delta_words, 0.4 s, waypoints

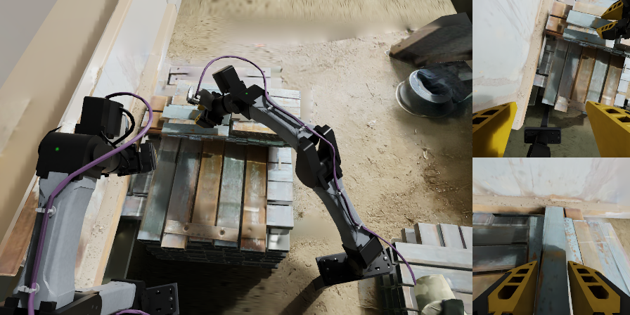R -122 753 603, -74 63 22, 15 -16 98, 38. L -258 594 335, -9 89 44, 98 1 18, 92. Camera 889, 0 86 50, 100 0 0

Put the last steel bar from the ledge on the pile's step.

R left 14 down 14 near 12 tipnear 4 ccw 6 tipleft 4 close 38 L right 0 tipaway 0 open 1
